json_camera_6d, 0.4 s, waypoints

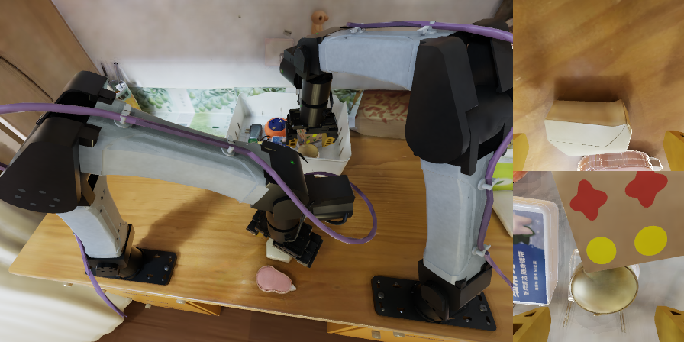R 135 -74 617, 8 59 80, 100 -4 -7, 66. L 58 152 506, 10 58 81, 83 40 -39, 86. Camera 543, -8 -59 -81
{"right": {"position": [0.135, -0.074, 0.617], "rotation": [0.011, -0.803, 0.596, 0.996, -0.041, -0.073], "gripper": 0.066}, "left": {"position": [0.058, 0.152, 0.506], "rotation": [0.545, -0.711, 0.445, 0.833, 0.396, -0.387], "gripper": 0.086}}

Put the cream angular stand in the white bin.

{"right": {"position": [0.164, -0.079, 0.544], "rotation": [-0.113, -0.807, 0.580, 0.992, -0.128, 0.016], "gripper": 0.066}, "left": {"position": [0.055, 0.166, 0.525], "rotation": [0.566, -0.694, 0.445, 0.821, 0.422, -0.385], "gripper": 0.087}}
